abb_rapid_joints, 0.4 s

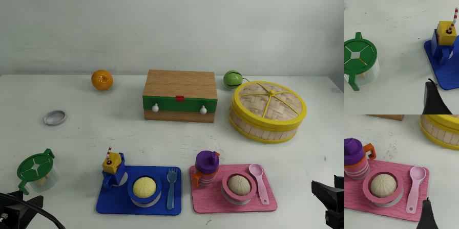R joints 9 32 -17 9 26 -11, 207 -252 180, 80 19 -57, 22 -97 -1, 39. L joints -24 22 -16 15 33 -18, 186 249 172, 80 -20 -57, -25 -97 0, 32. Camera 12 19 520, 74 -1 -67, -1 -100 1
T_ROB_R: MoveAbsJ [8.7,31.6,-17.3,9.3,25.6,-10.7], vmax, fine, tool0;
T_ROB_R: g_MoveTo 39.5;
T_ROB_L: MoveAbsJ [-23.5,22.4,-15.8,14.9,32.7,-18.0], vmax, fine, tool0;
T_ROB_L: g_MoveTo 31.9;

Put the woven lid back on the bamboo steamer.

T_ROB_R: MoveAbsJ [15.5,24.9,-15.4,-1.7,31.0,2.8], vmax, fine, tool0;
T_ROB_R: g_MoveTo 40.4;
T_ROB_L: g_MoveTo 32.4;
